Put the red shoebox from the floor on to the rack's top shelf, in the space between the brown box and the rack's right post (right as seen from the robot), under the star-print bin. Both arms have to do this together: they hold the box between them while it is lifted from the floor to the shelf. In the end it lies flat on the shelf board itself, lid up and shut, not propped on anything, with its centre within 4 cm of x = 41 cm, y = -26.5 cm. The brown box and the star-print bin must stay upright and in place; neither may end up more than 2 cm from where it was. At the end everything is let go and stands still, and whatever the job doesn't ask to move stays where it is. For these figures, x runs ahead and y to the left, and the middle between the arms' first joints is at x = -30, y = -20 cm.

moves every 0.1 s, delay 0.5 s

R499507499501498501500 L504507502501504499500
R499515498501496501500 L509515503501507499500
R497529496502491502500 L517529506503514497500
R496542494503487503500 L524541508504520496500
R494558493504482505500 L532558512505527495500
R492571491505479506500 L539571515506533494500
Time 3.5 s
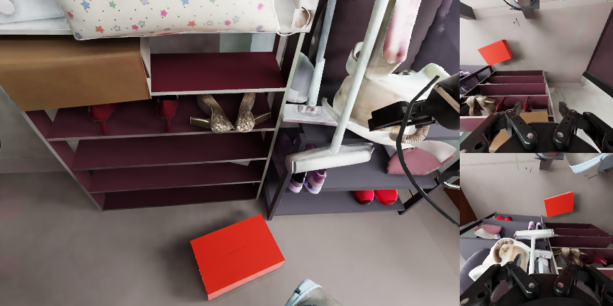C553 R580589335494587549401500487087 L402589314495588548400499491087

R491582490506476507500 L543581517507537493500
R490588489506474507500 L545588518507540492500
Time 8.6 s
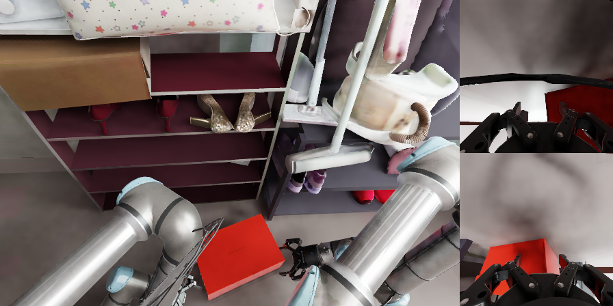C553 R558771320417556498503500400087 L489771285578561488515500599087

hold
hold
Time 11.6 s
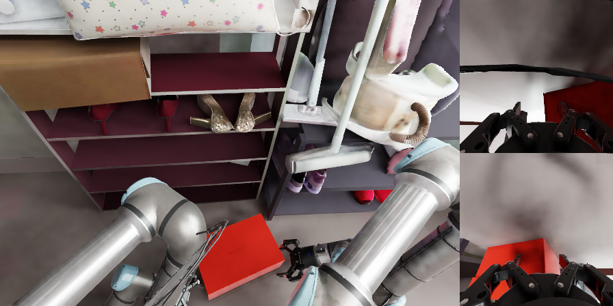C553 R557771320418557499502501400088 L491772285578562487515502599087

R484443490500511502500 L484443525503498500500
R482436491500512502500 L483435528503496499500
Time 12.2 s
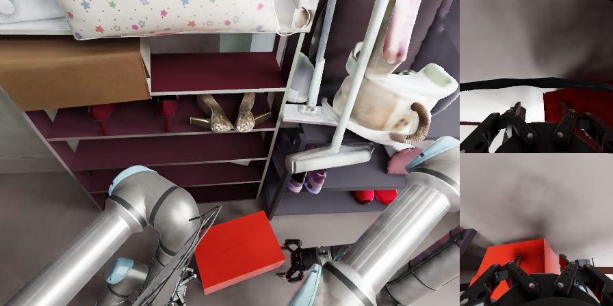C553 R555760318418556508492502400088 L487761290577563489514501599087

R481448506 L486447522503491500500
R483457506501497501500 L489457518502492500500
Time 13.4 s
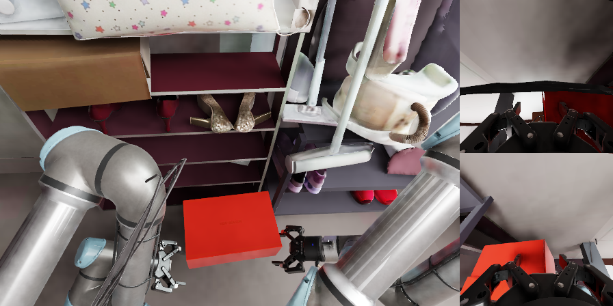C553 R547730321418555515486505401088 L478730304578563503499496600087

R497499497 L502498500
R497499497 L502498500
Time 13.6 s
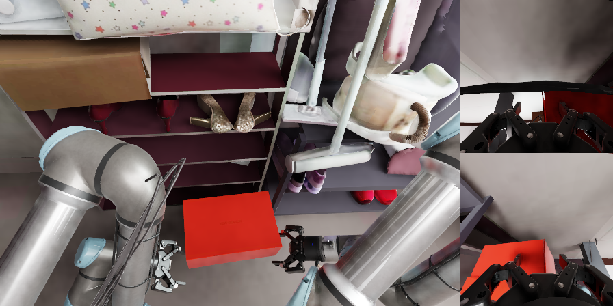C553 R546730321418555515486505401088 L478730304578563503499496600087

R496495498 L501494501501499500500
R494491500500499501500 L500491503
R492483502501497501500 L498482506501496500500
R490476504501496501500 L496476509502495499500
R486465507501495500500 L494464513502492499500
R484455509501493500500 L491454517503489499500
R481442509502493500500 L489441519503486499500
R479432508502493501500 L487431520503485499500
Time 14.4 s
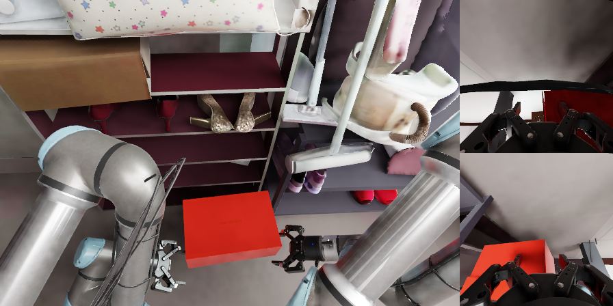C553 R546728321417555514486505401088 L478728304577563505497496600087

R479425504502495501500 L487423518504484498500
R479420499502497501500 L487419516504484498500
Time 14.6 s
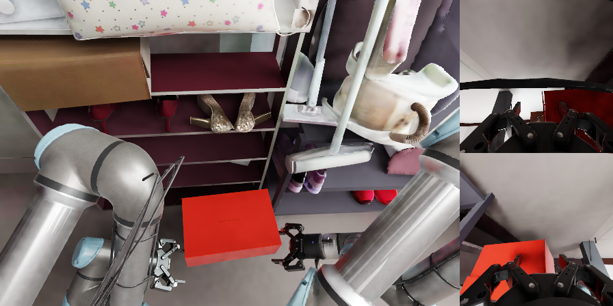C553 R545724322417555513488506401088 L477725306577563507494495600087

R480418494502501501500 L489416513504485498500
R481416489502504501500 L490415510503486498500
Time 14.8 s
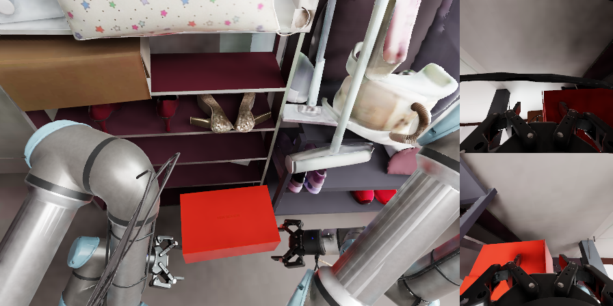C553 R543718324417555511491507401088 L476719308577563512489494599087

R483416486502506501500 L493415508503487498500
R484416485502508501500 L495415506503487498500
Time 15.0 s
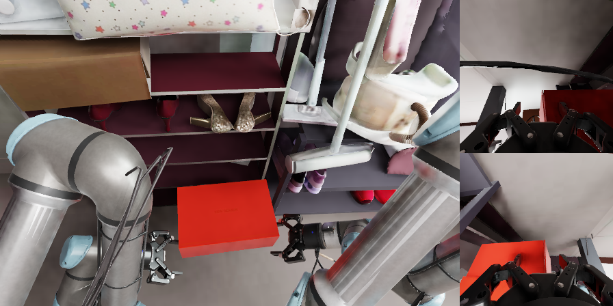C553 R541709325417554510493508401088 L474710310576563518482493598087

R486416485502510501500 L498415505503487498500
R488416486502512501500 L500415504503487497500
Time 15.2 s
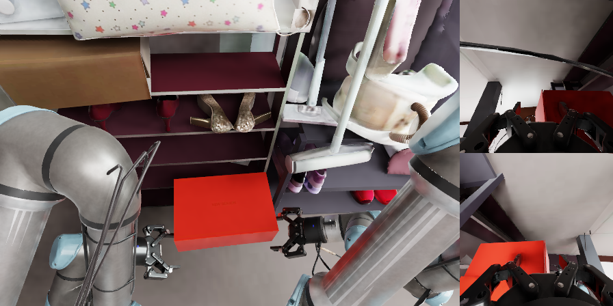C553 R540702325417554510493509401088 L473702312575562523477492597087

R490416489502513502500 L503415504503486497500
R491416492502514502500 L506415505503485497500
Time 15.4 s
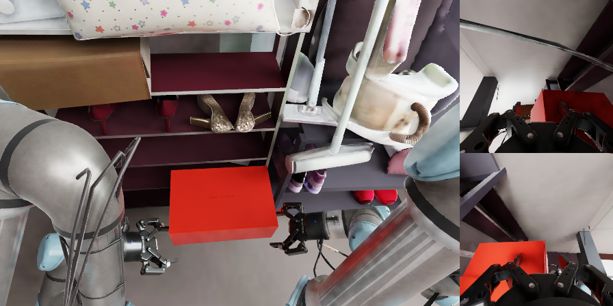C553 R537689324417554513491510401088 L471690314573561530469491595087

R493416497502514502500 L508415506503484497500
R495416502502514502500 L510415508503482497500
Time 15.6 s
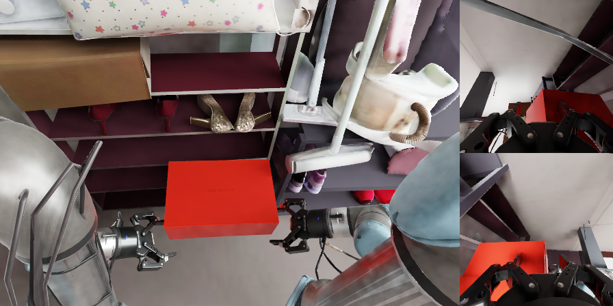C553 R536681323417554516488511401088 L471682315572560534465490593088

R496416507503514503500 L512415509504481497500
R498416510503514503500 L514415511504480497500
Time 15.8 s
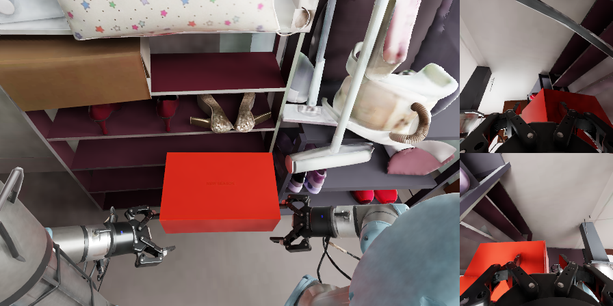C553 R535671321418553521483512402088 L471672315571559539459489591088

R499416515503514503500 L516414513504479496500
R500416517503515504500 L517414513504479496500
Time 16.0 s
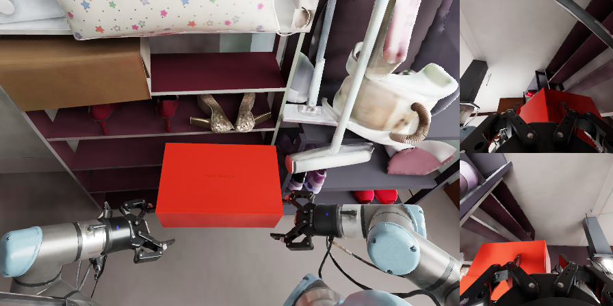C553 R535658321419552528475512404088 L471659317567558546452488587088

R501416521503515504500 L519414514505478496500
R502416523503515504500 L519415515505478496500
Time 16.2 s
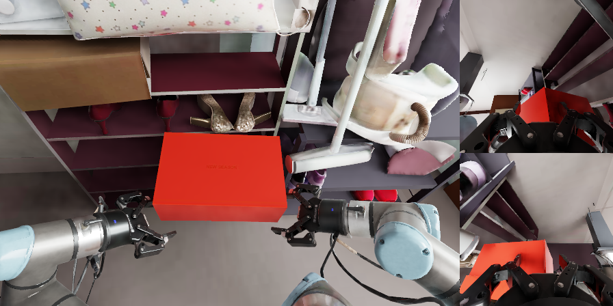C553 R534651321420551532471513405088 L472652318565557550446487583088

R502421523503513504500 L519420515505479496500
R502427522503512504500 L518425514504480497500
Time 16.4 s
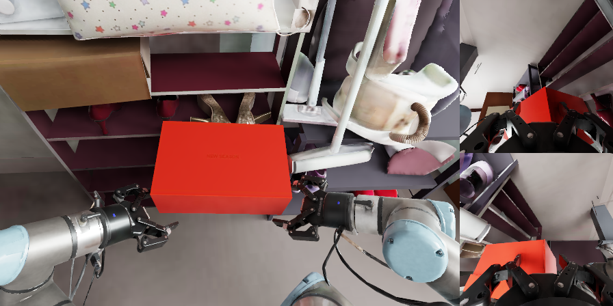C553 R534641323422550537465514407088 L474642319560556557439486578088

R501437519503510503500 L516436512504483497500
R501446517502509503500 L514445510503485498500
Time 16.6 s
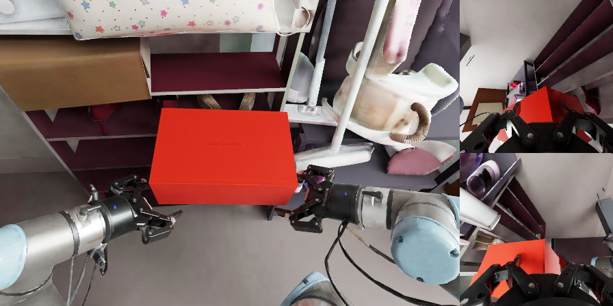C553 R535631326423548543459514410088 L475632322555554563432486572088

R500458513502506502500 L512458507502489498500
R500468510502505502500 L510469505502492498500
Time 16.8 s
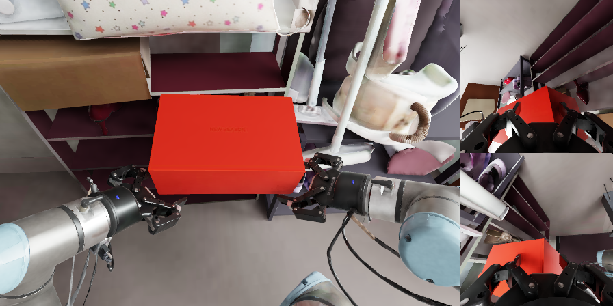C553 R535621329426546548453515413088 L478622324550552570425486564088

R499479506501503501500 L507480503501495499500
R499486503 L506488501
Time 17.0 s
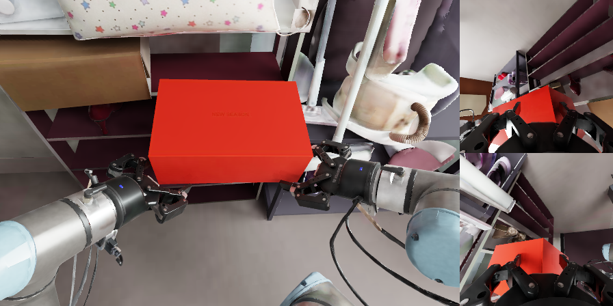C553 R536613332427545552448515416088 L479613326544550575419485557088

R498492501 L504494500
R498495500 L504497499
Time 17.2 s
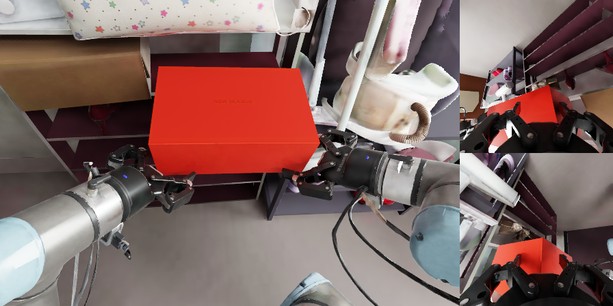C553 R536606334429543556444515418088 L481606327539548579415485551088

R498496499 L503499499
R498497499 L503499499
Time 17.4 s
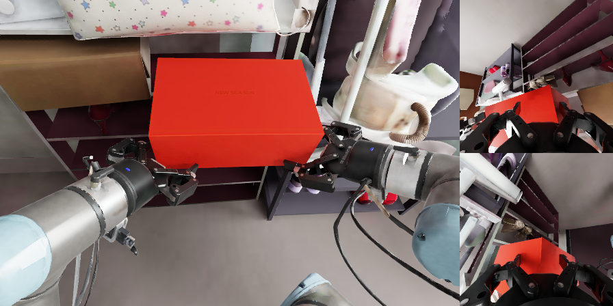C553 R537603335430542557443514419088 L481603328537547580414485548088

R498497499 L503500499
R498498499 L503500499
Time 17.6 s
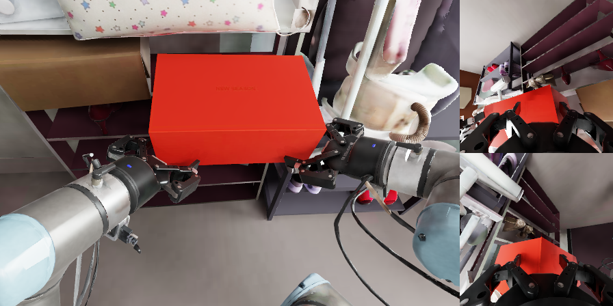C553 R537603335430542558442514420088 L481602328536547580413485547088

R498498499 L503500499
R498498499 L503500499
